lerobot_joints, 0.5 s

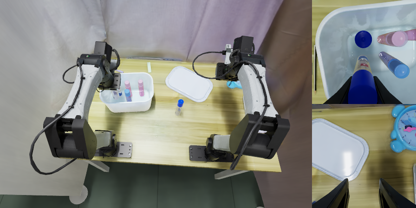R joints -6 74 67 -54 -2 -3, 312 -260 196, 48 -2 -88, -5 -100 0, 41. L joints -1 68 61 -66 -1 -1, 242 230 167, 28 1 -96, 0 -100 -1, 25. Camera -187 26 833, 47 1 -88, 4 -100 2
{"right_j1.pos": -6.5, "right_j2.pos": 73.9, "right_j3.pos": 66.7, "right_j4.pos": -54.2, "right_j5.pos": -1.9, "right_j6.pos": -3.1, "right_grip.pos": 41, "left_j1.pos": -1.2, "left_j2.pos": 68.2, "left_j3.pos": 61.1, "left_j4.pos": -66.3, "left_j5.pos": -0.9, "left_j6.pos": -0.8, "left_grip.pos": 26}

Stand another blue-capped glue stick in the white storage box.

{"right_j1.pos": -6.5, "right_j2.pos": 73.9, "right_j3.pos": 66.7, "right_j4.pos": -54.2, "right_j5.pos": -1.9, "right_j6.pos": -3.1, "right_grip.pos": 42, "left_j1.pos": -1.2, "left_j2.pos": 66.4, "left_j3.pos": 46.1, "left_j4.pos": -52.6, "left_j5.pos": 0.0, "left_j6.pos": -0.4, "left_grip.pos": 15}
